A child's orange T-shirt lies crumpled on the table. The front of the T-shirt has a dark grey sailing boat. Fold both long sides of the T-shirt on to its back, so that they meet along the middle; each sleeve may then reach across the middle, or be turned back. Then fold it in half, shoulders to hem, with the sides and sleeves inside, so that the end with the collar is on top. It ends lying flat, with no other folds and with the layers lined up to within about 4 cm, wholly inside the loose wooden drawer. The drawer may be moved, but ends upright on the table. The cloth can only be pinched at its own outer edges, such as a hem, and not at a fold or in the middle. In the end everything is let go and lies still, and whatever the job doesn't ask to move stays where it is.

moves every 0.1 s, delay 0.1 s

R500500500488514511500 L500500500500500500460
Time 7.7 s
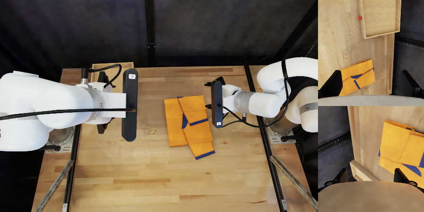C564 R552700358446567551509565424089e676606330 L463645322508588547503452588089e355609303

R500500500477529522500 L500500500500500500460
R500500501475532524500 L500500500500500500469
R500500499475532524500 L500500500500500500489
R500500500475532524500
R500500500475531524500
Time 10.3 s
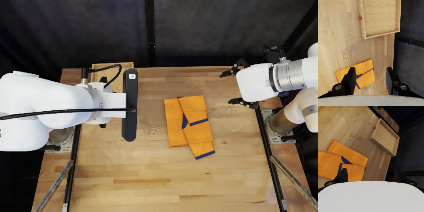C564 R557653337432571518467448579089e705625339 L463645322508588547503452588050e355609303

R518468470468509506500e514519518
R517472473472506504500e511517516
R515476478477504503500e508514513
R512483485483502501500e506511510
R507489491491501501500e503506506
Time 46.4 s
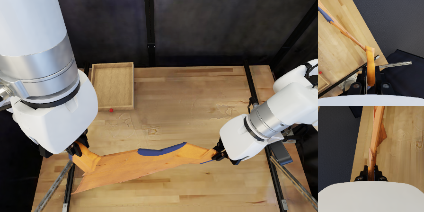C564 R544663282453584473483521596012e672604342 L461598272492596473455472415012e402604319

R505491490499500498490 L501502491498498501490
R505491489499499497490 L500502491499498501490
R505491488498499498490 L499502490499498501490
R505491489498500498490 L500502489498497501490
R506491489499499497490 L500502490498497501490
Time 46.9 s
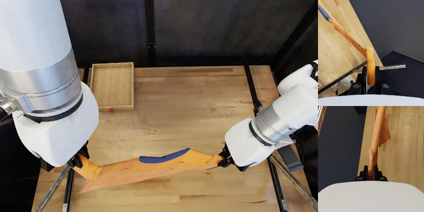C564 R548659276457585471484525596012e671604342 L462599266491595470459469414012e401604318

R505490488499499498490 L500502491
R505491488498500498490 L500502490499498501490
R505492490 L500501490499498501490
R504492490499499498490 L500502491499498501490
R505492489498499497490 L501502490498497501490
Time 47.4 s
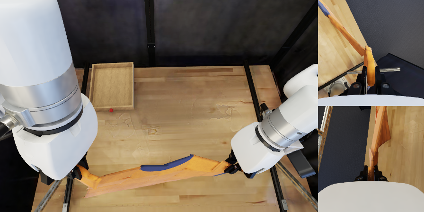C564 R551655271461587468485528595012e670604342 L462600261491594467464466413012e400603318

R505491488498499498490 L500503490498497501490
R505491489499499498490 L500503491
R505491488499500498490 L500503490499498501490
R505491488498500498490 L501503490498497501490
R506491488498499497490 L500503490498498501490
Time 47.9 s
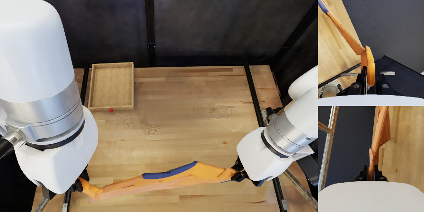C564 R554651265466588466486531594012e668603342 L463602256492593464469463413012e398603318

R504492490 L499502491499498501490
R503491489498499498490 L500503491499498501490
R505492488498499497490 L501504490499498501490
R505492489 L501504490499497501490
R505492488499500498490 L501504489499497500490
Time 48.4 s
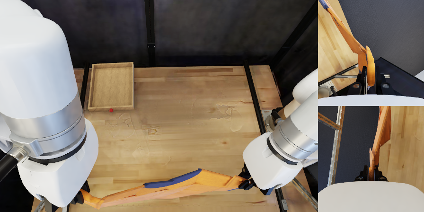C564 R557648260471588463486535593012e666602341 L463603251492592461474460412012e396603318

R505492488498499497490 L500504490499498500490
R504492488498499497490 L499505490498498501490
R505492488498499498490 L501504490498497501490
R505493489498499498490 L500504491
R505493489499500498490 L501505490499498501490
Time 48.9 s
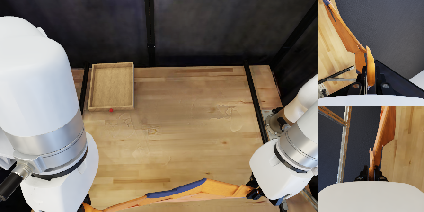C564 R560644254476588460487538592012e663602340 L464605246493591458478458412012e394602318

R504493488499500498490 L502506489499497501490
R505493487498499498490 L501507490499497501490
R505493488498499497490 L500506489498498500490
R505493487498499497490 L501507489498498500490
R504493487498499497490 L500507490499497501490
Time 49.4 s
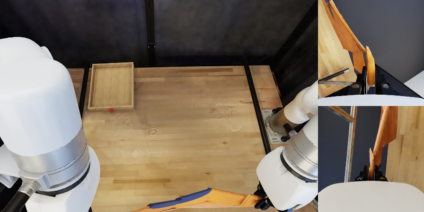C564 R563641248481588457489541590012e660601339 L465608240494589455483455412012e393602319

R505494487498500497490 L501507490499497501490
R504494489 L501506490
R505494488499499498490 L501507490499498501490
R505495487498499497490 L502508489498497501490
R504495487498499497490 L502509489499497501490
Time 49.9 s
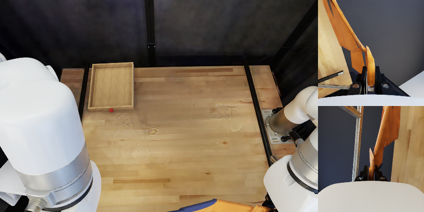C564 R566639241485588455490544589012e657601337 L466612234495588453488453413012e392602319

R505495487498499497490 L501509489499497501490
R505494486498499497490 L501509489499498500490
R505495487498499497490 L501509490499497500490
R504495487 L501508489498497501490
R503496490499500498490 L501507492
